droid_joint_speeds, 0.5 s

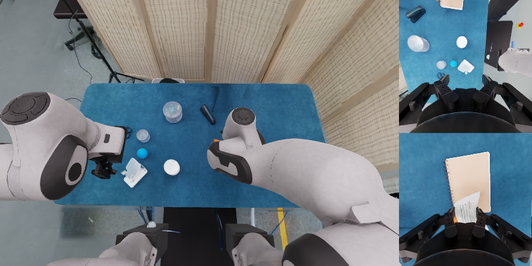R joints 5 7 8 -149 -2 155 74, 432 -154 88, 0 0 -100, -97 26 0, 51. L joints 0 -42 -1 -153 0 112 46, 326 249 325, 0 1 -100, -100 2 0, 85. Camera 186 -26 892, 37 1 -93, 0 -100 -1

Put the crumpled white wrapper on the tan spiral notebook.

[-0.11, -0.02, -0.07, -0.16, 0.02, 0.15, -0.19, 0.87, 0.00, 0.00, 0.00, 0.00, 0.00, 0.00, 0.00, 0.00]
